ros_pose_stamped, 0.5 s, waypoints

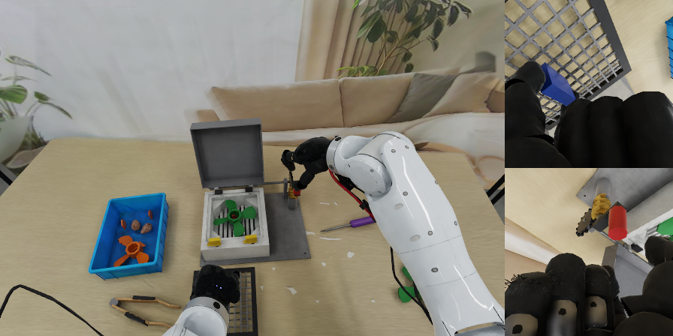R 540 -104 195, -7 42 -90, -98 -18 0, 39, tips -23 -105 223, -16 -165 199, -1 -115 125, 6 -114 112, 16 -123 109. L 286 82 73, 0 -9 -100, 100 7 0, 31, tips -9 123 209, 3 160 193, 0 121 121, 2 119 99, 18 123 95. Camera 87 -23 721, 68 5 -74, 1 -100 -5
right_pose: {position: {x: 0.5403, y: -0.1038, z: 0.1946}, orientation: {x: -0.749, y: 0.624, z: 0.168, w: 0.143}}
right_gripper: {position: 0.0391}
right_thumb: {thumb_x: -0.0230, thumb_y: -0.1053, thumb_z: 0.2233}
right_index: {index_x: -0.0164, index_y: -0.1648, index_z: 0.1990}
right_middle: {middle_x: -0.0013, middle_y: -0.1152, middle_z: 0.1248}
right_ring: {ring_x: 0.0062, ring_y: -0.1142, ring_z: 0.1117}
right_little: {little_x: 0.0155, little_y: -0.1232, little_z: 0.1085}
left_pose: {position: {x: 0.2863, y: 0.0823, z: 0.0730}, orientation: {x: 0.683, y: 0.729, z: -0.031, w: 0.030}}
left_gripper: {position: 0.0308}
left_thumb: {thumb_x: -0.0088, thumb_y: 0.1229, thumb_z: 0.2090}
left_index: {index_x: 0.0029, index_y: 0.1604, index_z: 0.1935}
left_middle: {middle_x: -0.0002, middle_y: 0.1214, middle_z: 0.1207}
left_ring: {ring_x: 0.0019, ring_y: 0.1186, ring_z: 0.0989}
left_little: {little_x: 0.0184, little_y: 0.1226, little_z: 0.0954}

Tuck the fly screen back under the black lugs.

right_pose: {position: {x: 0.5412, y: -0.1041, z: 0.1954}, orientation: {x: -0.749, y: 0.625, z: 0.167, w: 0.144}}
right_gripper: {position: 0.0423}
right_thumb: {thumb_x: -0.0227, thumb_y: -0.1056, thumb_z: 0.2233}
right_index: {index_x: -0.0162, index_y: -0.1646, index_z: 0.1989}
right_ring: {ring_x: 0.0061, ring_y: -0.1142, ring_z: 0.1115}
left_pose: {position: {x: 0.3411, y: 0.0742, z: 0.1682}, orientation: {x: 0.676, y: 0.733, z: -0.079, w: -0.014}}
left_gripper: {position: 0.0170}
left_index: {index_x: 0.0027, index_y: 0.1609, index_z: 0.1937}
left_middle: {middle_x: -0.0002, middle_y: 0.1214, middle_z: 0.1208}
